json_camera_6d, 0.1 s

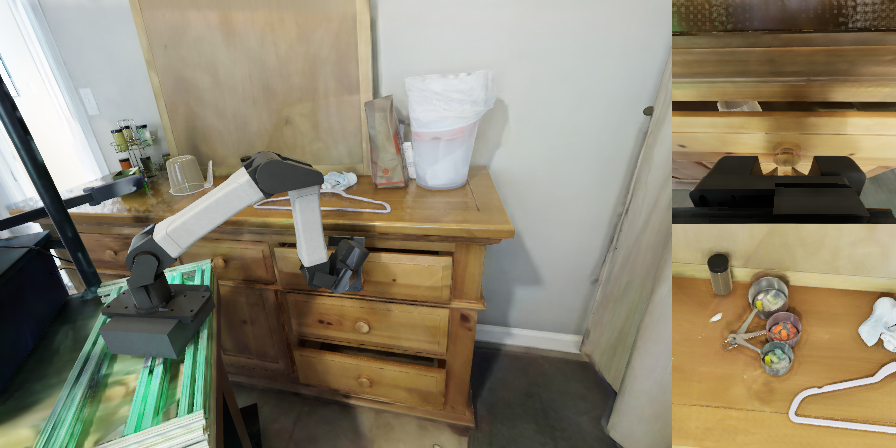R 51 170 945, 25 -4 97, 97 4 -25, 21. Camera 385, -10 -89 -44
{"arm": {"position": [0.051, 0.170, 0.945], "rotation": [0.028, -0.999, -0.044, 0.968, 0.038, -0.250], "gripper": 0.021}}

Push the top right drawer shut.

{"arm": {"position": [0.064, 0.171, 0.959], "rotation": [0.027, -0.998, -0.049, 0.956, 0.040, -0.289], "gripper": 0.021}}
